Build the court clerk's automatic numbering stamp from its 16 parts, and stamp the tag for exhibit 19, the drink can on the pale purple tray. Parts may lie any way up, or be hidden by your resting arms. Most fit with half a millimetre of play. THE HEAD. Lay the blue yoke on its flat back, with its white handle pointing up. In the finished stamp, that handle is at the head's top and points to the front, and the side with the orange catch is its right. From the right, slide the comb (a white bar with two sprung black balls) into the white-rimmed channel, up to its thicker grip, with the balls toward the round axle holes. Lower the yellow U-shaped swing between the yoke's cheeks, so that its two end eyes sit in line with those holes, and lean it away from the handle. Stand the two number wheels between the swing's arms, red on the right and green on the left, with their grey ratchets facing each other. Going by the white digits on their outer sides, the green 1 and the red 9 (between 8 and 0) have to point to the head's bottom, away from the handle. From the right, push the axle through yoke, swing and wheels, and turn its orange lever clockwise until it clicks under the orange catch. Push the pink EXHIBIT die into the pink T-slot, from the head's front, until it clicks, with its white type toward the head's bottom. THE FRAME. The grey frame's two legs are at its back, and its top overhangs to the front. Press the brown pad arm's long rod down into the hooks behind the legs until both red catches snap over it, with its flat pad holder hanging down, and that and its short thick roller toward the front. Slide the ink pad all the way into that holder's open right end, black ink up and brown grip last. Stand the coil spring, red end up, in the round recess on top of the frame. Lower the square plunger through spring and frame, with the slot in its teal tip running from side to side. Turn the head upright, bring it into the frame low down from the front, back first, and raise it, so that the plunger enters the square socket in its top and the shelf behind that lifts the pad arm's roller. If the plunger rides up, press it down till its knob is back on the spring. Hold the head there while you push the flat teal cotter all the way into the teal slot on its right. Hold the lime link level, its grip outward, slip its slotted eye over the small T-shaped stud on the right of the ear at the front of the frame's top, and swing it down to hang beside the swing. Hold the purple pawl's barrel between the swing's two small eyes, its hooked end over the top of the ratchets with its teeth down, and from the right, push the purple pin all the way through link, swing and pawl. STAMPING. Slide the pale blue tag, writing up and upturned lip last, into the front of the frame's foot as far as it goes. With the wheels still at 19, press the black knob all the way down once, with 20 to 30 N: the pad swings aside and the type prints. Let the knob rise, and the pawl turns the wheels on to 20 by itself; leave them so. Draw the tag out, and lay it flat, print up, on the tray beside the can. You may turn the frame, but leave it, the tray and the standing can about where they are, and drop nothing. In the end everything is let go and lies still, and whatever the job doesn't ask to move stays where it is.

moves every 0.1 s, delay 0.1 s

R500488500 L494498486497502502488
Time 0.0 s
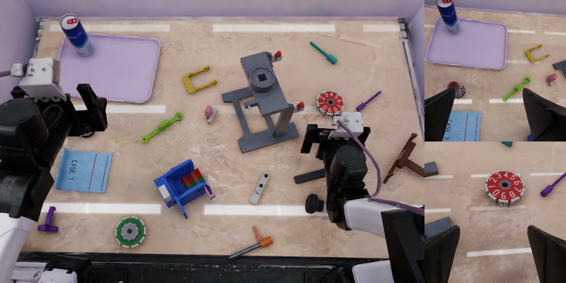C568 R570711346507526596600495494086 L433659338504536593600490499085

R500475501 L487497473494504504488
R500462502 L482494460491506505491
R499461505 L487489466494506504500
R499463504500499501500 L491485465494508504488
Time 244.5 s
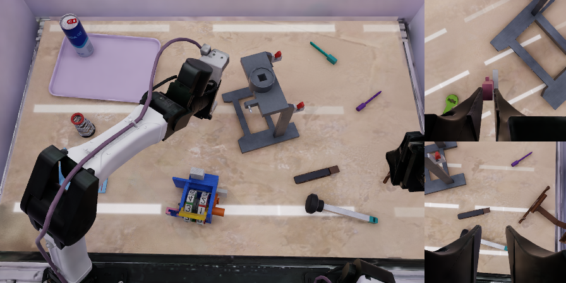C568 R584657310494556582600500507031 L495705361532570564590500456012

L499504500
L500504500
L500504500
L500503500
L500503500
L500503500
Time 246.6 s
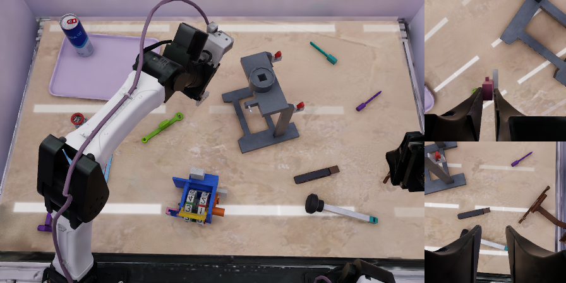C568 R584657310494556582600500507031 L490695365531583546576507436012

L482487452491524505490
L485475450496524499490
L488462452502524494490
L491462455504522492490
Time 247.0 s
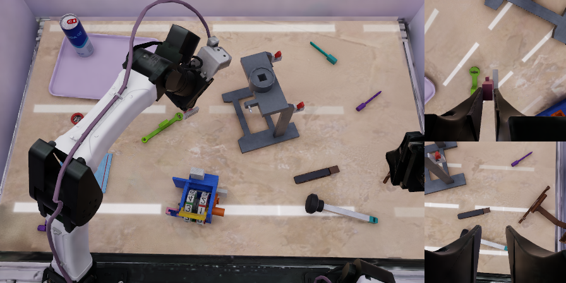C568 R584657310494556582600500507031 L484695353534588532563504422012

L491466455503520492490
L492473456501519493490
L491482454498519495490
L489484451496518496490
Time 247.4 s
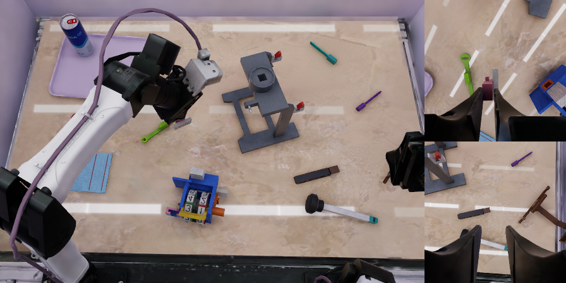C568 R584657310494556582600500507031 L481688342543586529551503414012

L488481448497519495490
L488478445498521493490
L488475444499521492490
L489475443499522492490
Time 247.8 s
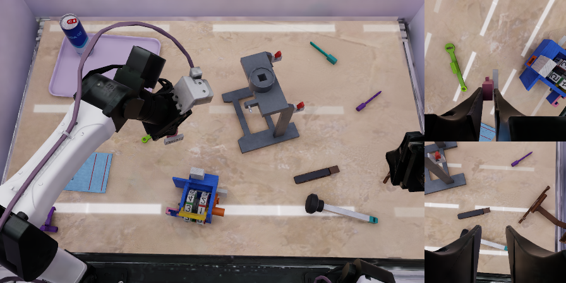C568 R584657310494556582600500507031 L476684330549585521539501408012

L490477442499523492490
L490479442498523492490
L490482441498523492490
L491482439498524491490
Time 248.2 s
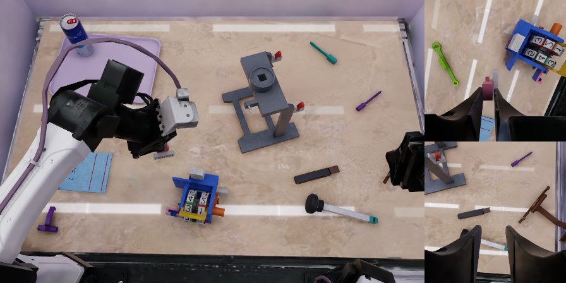C568 R584657310494556582600500507031 L472677318556582515523502403012

L493486444498523491490
L499493450499521491490
L505502456499520490490
L509508459499519490490
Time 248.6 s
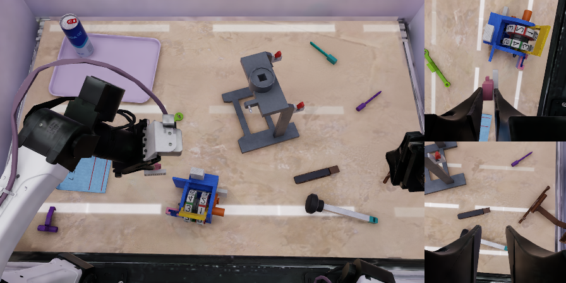C568 R584657310494556582600500507031 L470675307562579507508502400012

L511508462500519490490
L516515466500518489490
L519521469500517489490
L519526472499515489490
